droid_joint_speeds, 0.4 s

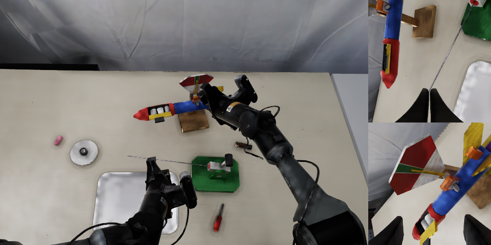R joints 18 96 -73 25 26 41, 437 -110 249, 67 38 -63, -35 -59 -73, 57. L joints -73 87 -56 56 52 -27, 236 10 202, 74 -14 -65, -66 -25 -70, 0. Camera -4 -3 926, 48 -5 -88, -2 -100 4

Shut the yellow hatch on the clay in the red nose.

[0.13, 0.18, 0.31, -0.16, -0.73, 0.75, 0.41, 0.24, -0.18, 0.05, -0.15, -0.13, -0.30, 1.00]
